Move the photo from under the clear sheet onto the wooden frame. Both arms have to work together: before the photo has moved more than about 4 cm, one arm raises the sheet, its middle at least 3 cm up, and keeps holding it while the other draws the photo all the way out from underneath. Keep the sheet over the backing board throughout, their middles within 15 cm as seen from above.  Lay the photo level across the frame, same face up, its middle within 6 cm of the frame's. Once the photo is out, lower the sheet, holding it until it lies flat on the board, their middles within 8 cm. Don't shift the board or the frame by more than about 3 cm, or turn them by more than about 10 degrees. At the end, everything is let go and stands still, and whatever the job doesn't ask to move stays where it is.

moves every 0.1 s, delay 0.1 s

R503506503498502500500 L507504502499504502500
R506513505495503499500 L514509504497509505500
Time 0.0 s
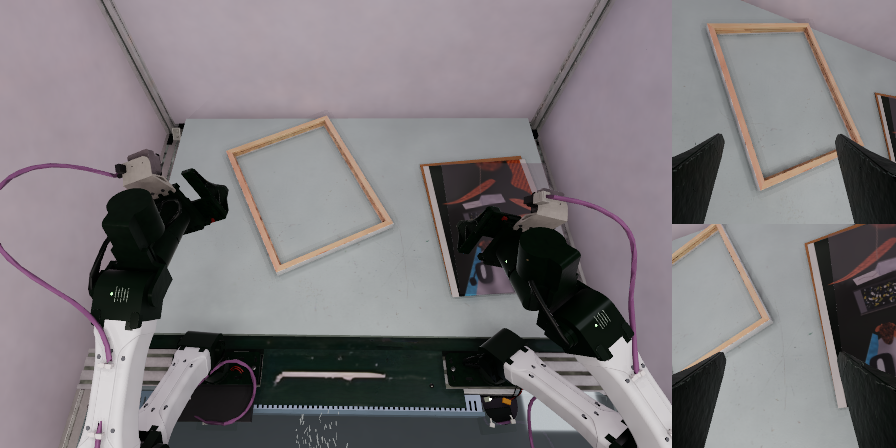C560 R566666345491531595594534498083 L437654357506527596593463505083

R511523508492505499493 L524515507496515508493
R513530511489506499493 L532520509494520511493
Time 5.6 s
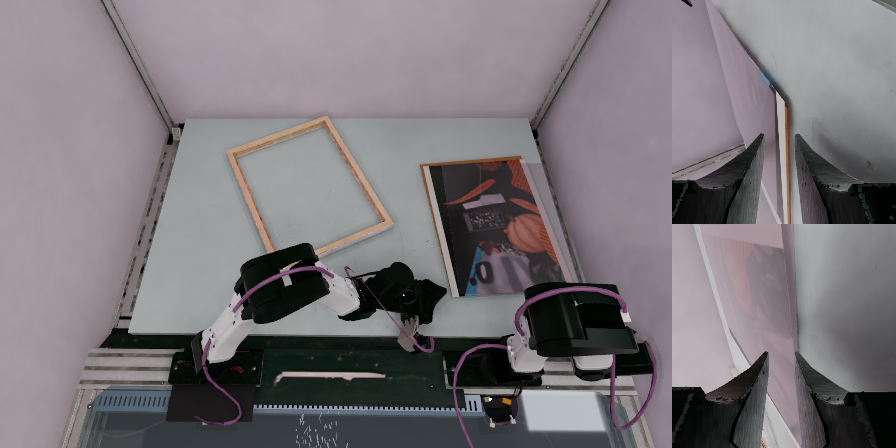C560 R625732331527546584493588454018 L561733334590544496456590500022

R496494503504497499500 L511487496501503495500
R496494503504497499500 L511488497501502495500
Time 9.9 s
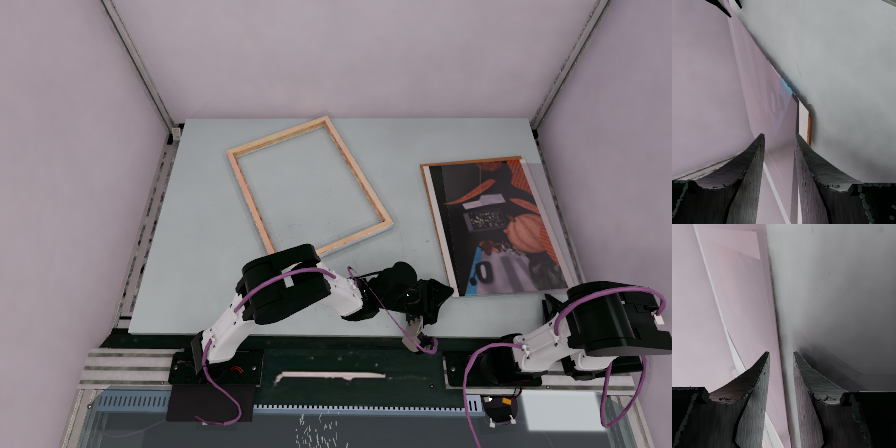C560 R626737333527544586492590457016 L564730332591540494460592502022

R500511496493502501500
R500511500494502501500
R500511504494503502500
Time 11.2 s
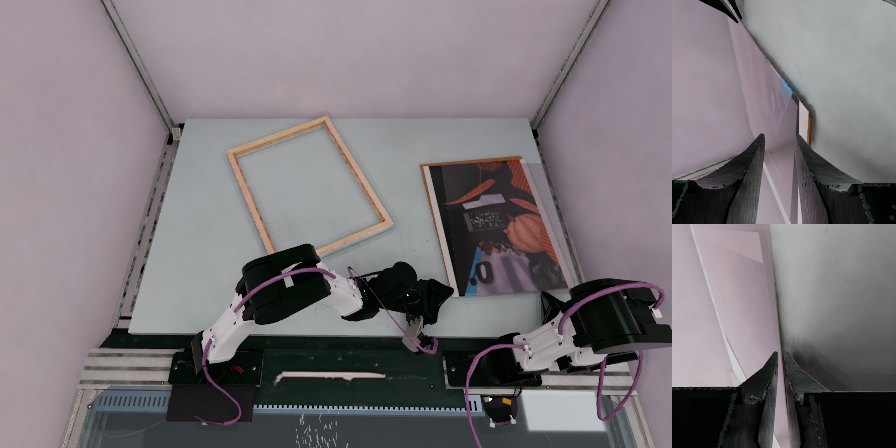C560 R625738336527545585493589455004 L564730332591540494460592502022

R499488500503499499497
R498476499507498498497
R497461500510498497497 L499507497
R494450502513497498497 L499515494
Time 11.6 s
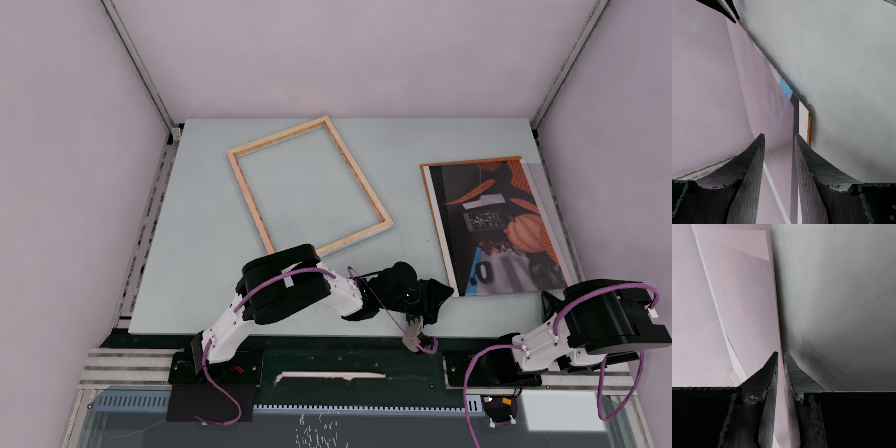C560 R626736336528543586494590456004 L564730333591540494460592502022

R492458503512497500498 L499516495
R490458504513497504498 L497525494499500502500
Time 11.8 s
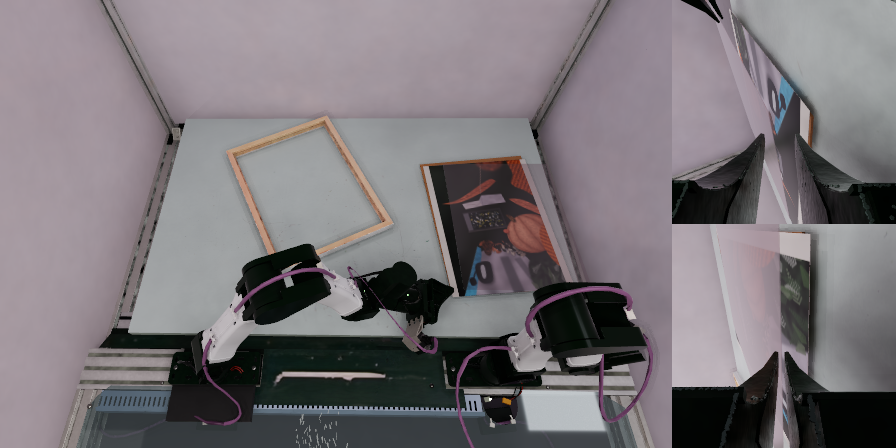C560 R626729336530538587500592460003 L565730333592539495461592502022

R490456504514497507498 L495533493498500505500
R491456504513497507498 L495533493498500506500
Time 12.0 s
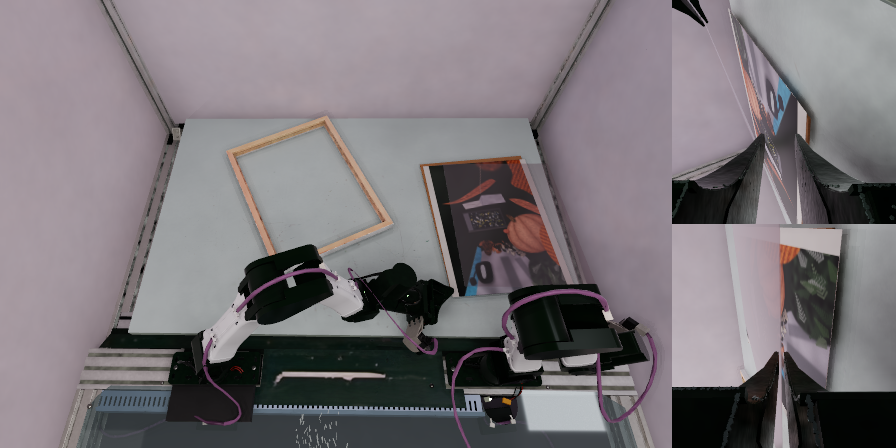C560 R625724336530535589498593464003 L565733333591540495460592502022

R494448504512497507499 L495531493498501506500
R497448503511497509499 L495526493498501506500
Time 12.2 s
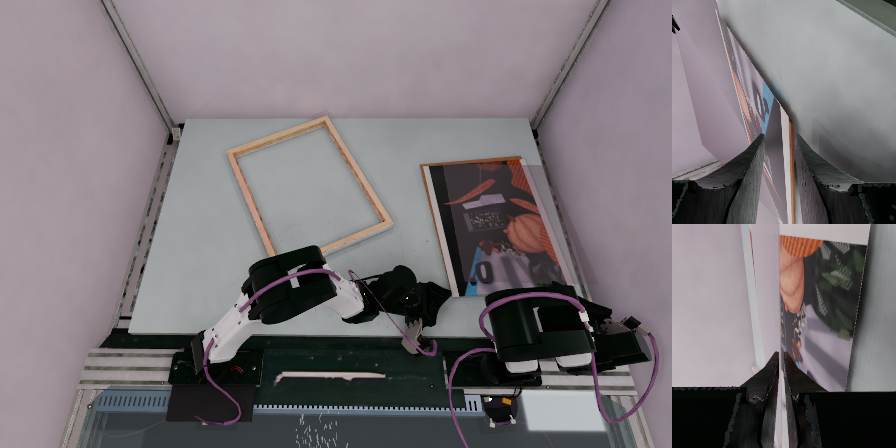C560 R624718336530531590498595468002 L564736332591542495458591501022

R498449502509497511499 L496523494498501506500
R496458502508498511499 L496521494498501506500
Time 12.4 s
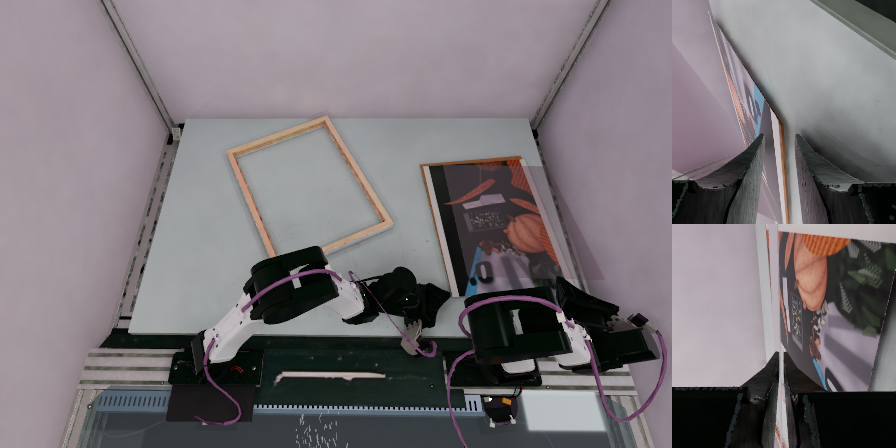C560 R625711337529528591498596471002 L564737332590543495457590501022

R494465501507498512499 L497520494498501506500
R492470501507498512499 L498519494498501505500
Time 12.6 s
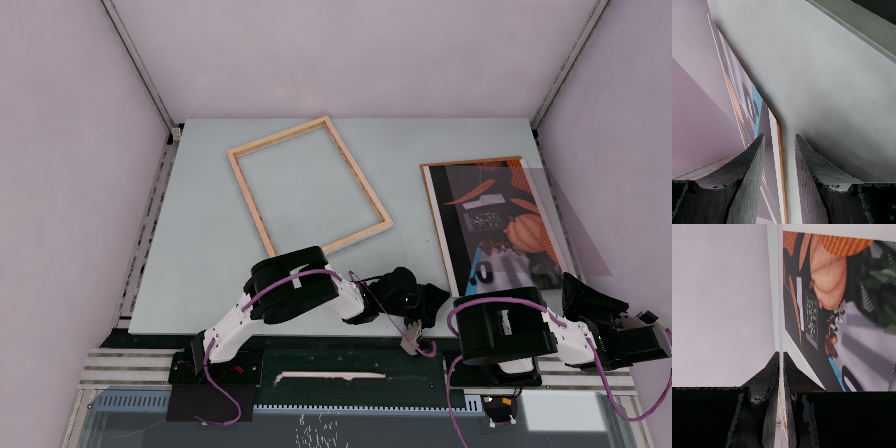C560 R625708337529528591495596472002 L564737332590543495457590501021

R493469501506498510499 L499519494498501505500
R494469502507498508500 L499520494498501505500
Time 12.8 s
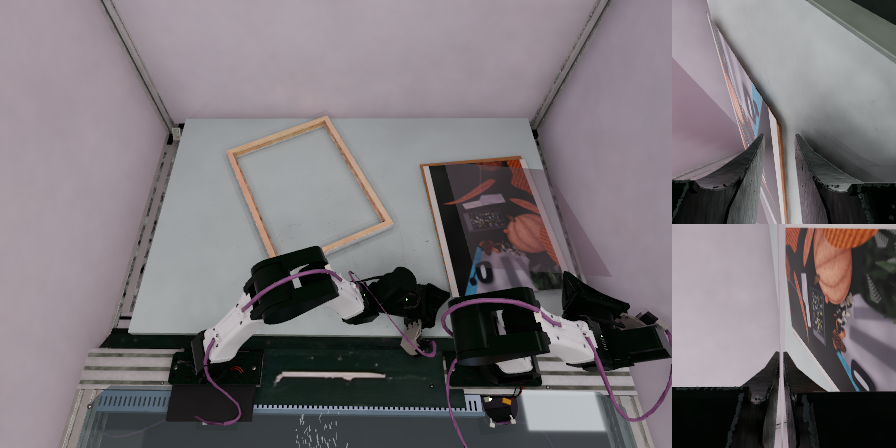C560 R625706336528530591489595472002 L564737332590543495457590501021

R494470502507498506500 L499519494498501505500
R494471502507497505500 L500519494498501505500
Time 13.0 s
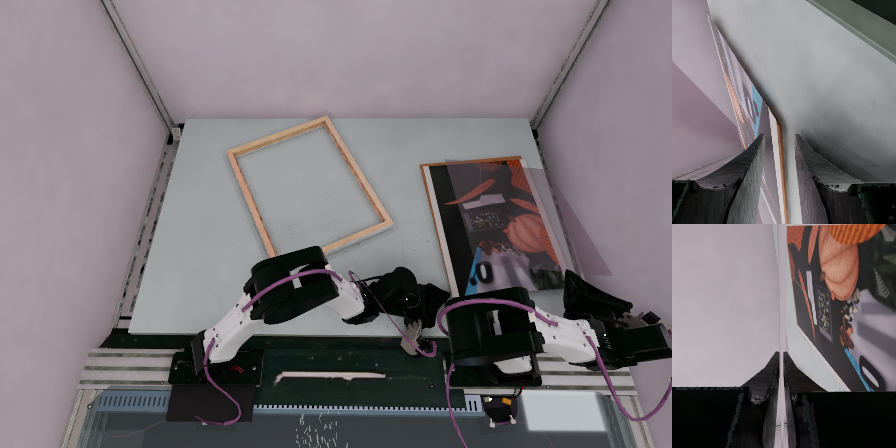C560 R625704336528530591487595473002 L564737332590543495457590501021

R495471502506497505499 L500519494498501505500
R496472502506497504500 L500519494498501505500
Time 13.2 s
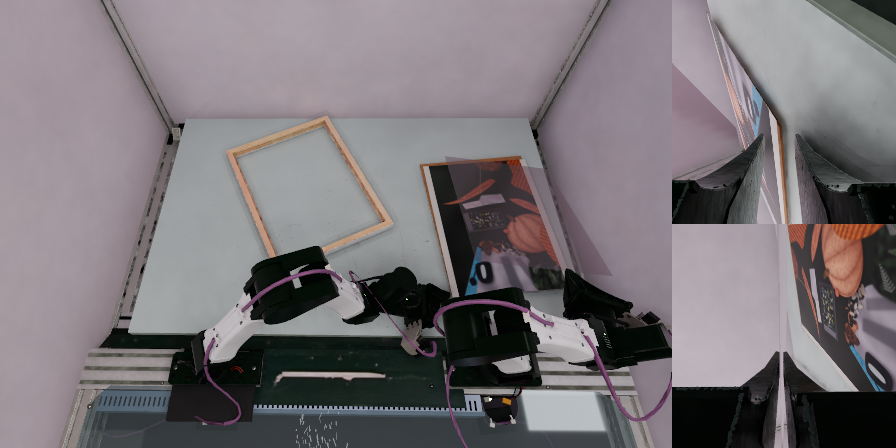C560 R624703336528530591485595473002 L564737332590543495457590501021

R496475502506497502500 L500519495498500505500
R496479502506497502500 L499519495498500506500
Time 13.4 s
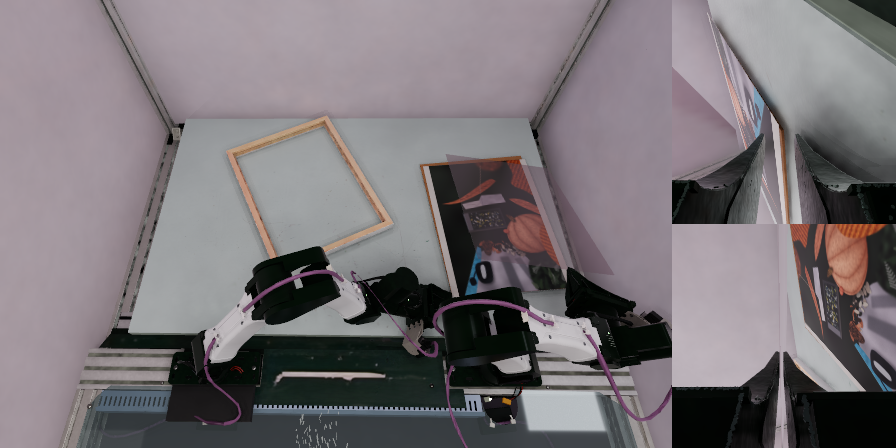C560 R624701336528530591484595473002 L565737332590543495457590501021

R496480502506497501500 L499519495498500506500
R497480502506497501499 L498519495498501506500
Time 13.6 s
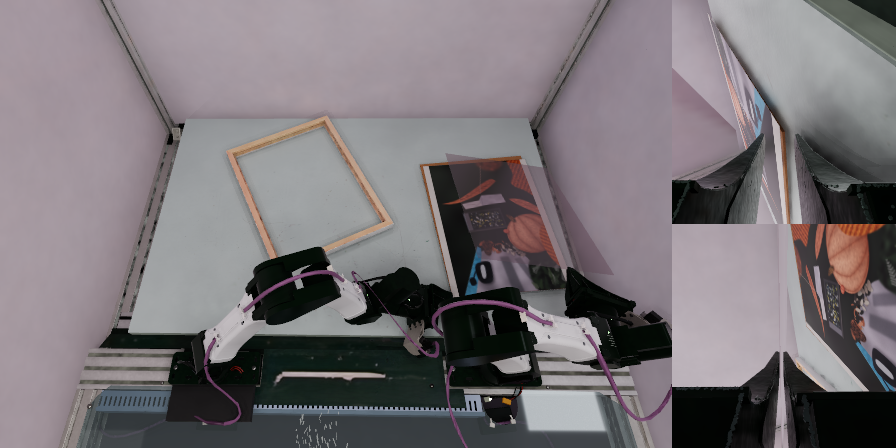C560 R624701336528531591483595473002 L566737332590543495457590501021

R497480502506497500500 L496519495498501505500
R497481502506497500500 L496519496498501505500
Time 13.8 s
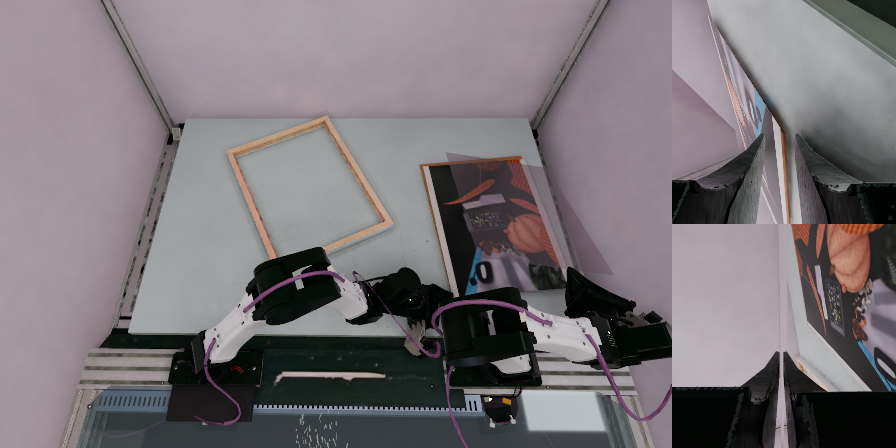C560 R624700336527530591482595474002 L566737332590543495457590501021

R496486502505497499500 L496519495498501505500
R496492501503497500500 L496519495498501505500
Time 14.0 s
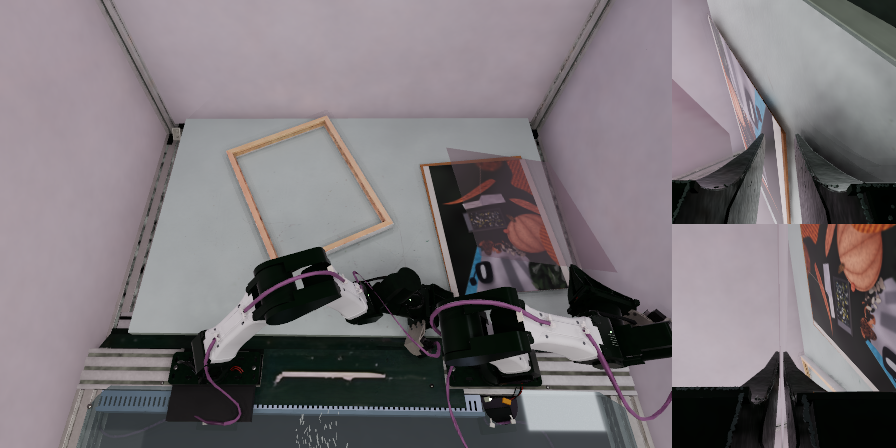C560 R624697337527528592483596476002 L566737332590543495457590501021

R498497500 L495519495498501505500
R500500500 L494518495498501505500
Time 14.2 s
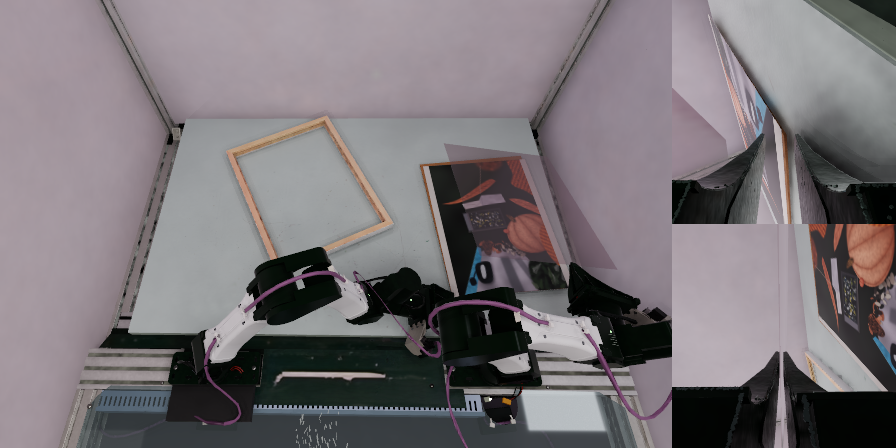C560 R623696337525525594483596479002 L566737332590543495457590502021

R501502500 L493518495497501506500
R501504500 L493518495497501506500
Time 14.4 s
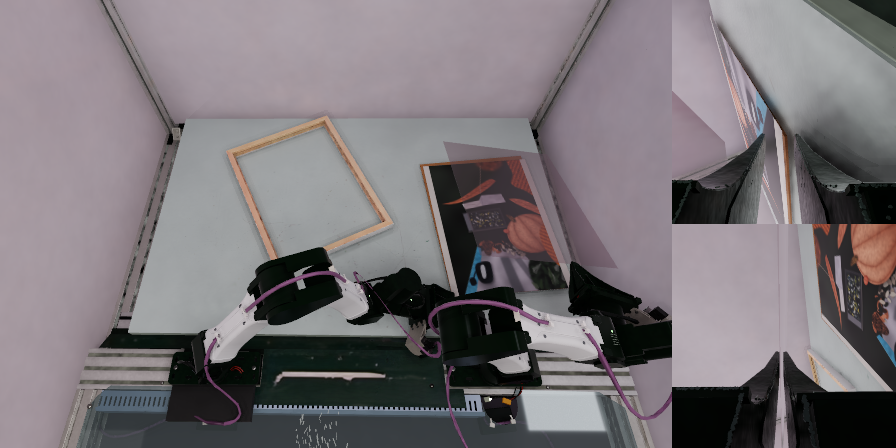C560 R623695337525525594483596479002 L567737332590542495458591502020

R501504500 L493518495497501506500
R501503500 L493517495497501506500
